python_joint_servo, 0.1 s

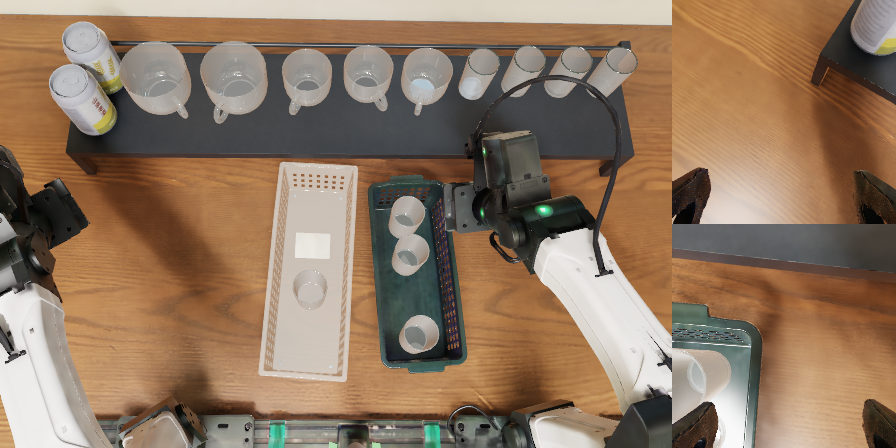R joints 15 84 58 -36 2 5, 348 -171 138, 46 8 -88, 15 -99 -1, 71. L joints 30 70 61 -40 0 0, 290 428 220, 54 33 -77, 52 -85 0, 70. Camera 45 52 928, 31 -2 -95, 0 -100 3
right.servo_j([0.262, 1.460, 1.018, -0.621, 0.034, 0.090])
right.gripper.move(0.071)
left.servo_j([0.528, 1.230, 1.071, -0.704, 0.007, -0.003])
left.gripper.move(0.070)

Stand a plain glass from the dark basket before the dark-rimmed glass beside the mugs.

right.servo_j([0.524, 1.378, 0.915, -0.679, 0.184, 0.395])
right.gripper.move(0.072)
left.gripper.move(0.071)
